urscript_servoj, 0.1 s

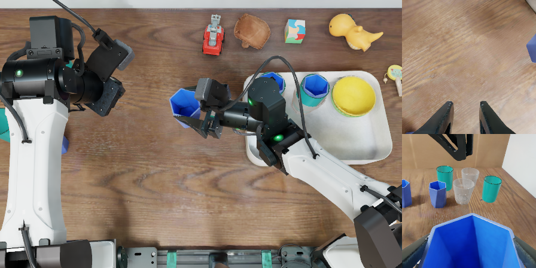R joints 32 92 51 26 -41 -14, 324 81 247, 28 94 -20, 96 -27 9, 60. L joints 3 88 94 -73 19 36, 344 219 279, 39 -30 -87, -59 -81 1, 22. Camera 35 51 906, 32 -1 -95, -1 -100 1
servoj([0.5663, 1.6052, 0.8911, 0.4604, -0.7080, -0.2518]) # right
rq_move(88) # right
servoj([0.0533, 1.5442, 1.6350, -1.2695, 0.3362, 0.6350]) # left
rq_move(194) # left

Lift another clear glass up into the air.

servoj([0.5034, 1.4874, 0.7803, 0.4600, -0.6851, -0.3056]) # right
rq_move(119) # right
servoj([0.1887, 1.5879, 1.5904, -1.2241, 0.4138, 0.7677]) # left
rq_move(193) # left
